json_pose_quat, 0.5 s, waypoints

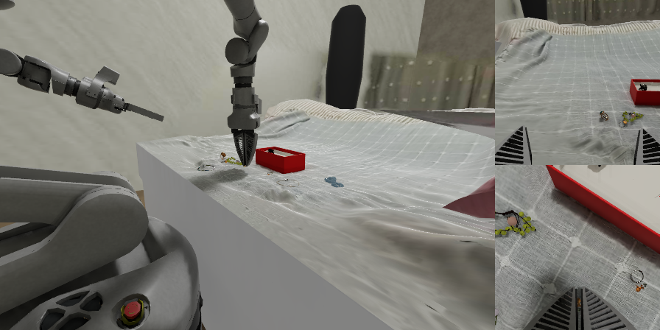R 552 -2 37, 6 3 -100, 48 -88 0, 5. L 337 273 180, 92 2 -38, 1 -100 -4, 119. Camera 119 -655 221, 54 81 -24, 83 -56 0
{"right": {"position": [0.552, -0.002, 0.037], "rotation": [0.009, -0.969, -0.245, -0.035], "gripper": 0.005}, "left": {"position": [0.337, 0.273, 0.180], "rotation": [0.017, -0.831, 0.006, -0.557], "gripper": 0.119}}

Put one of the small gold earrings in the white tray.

{"right": {"position": [0.653, -0.009, 0.102], "rotation": [0.012, -0.959, -0.243, -0.143], "gripper": 0.003}}
